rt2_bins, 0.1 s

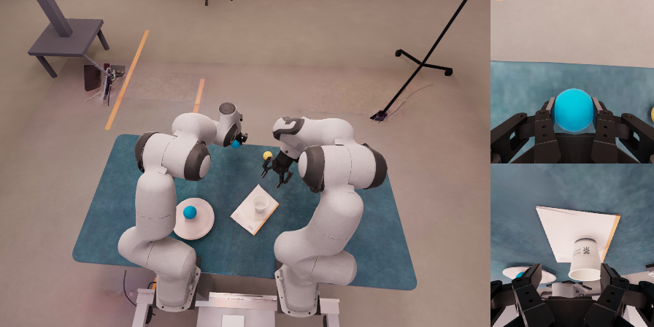R 388 -134 118, -52 47 -71, -65 -76 -3, 71. L 623 41 88, 19 -6 -98, -1 -100 6, 40. Camera -198 -39 1205, 53 2 -85, 4 -100 0

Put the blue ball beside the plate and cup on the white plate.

0 147 127 128 117 112 134 40 107 136 134 132 137 134 185
